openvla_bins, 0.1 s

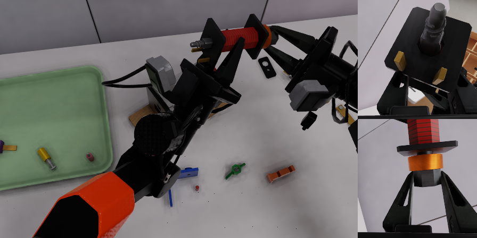R 153 -132 680, -83 -54 9, 33 -63 -71, 31. L 85 -118 652, 49 -84 -22, 48 47 -74, 34. Camera 912, 0 -36 -93

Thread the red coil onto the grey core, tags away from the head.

128 128 128 128 128 128 78 128 128 128 128 128 128 0
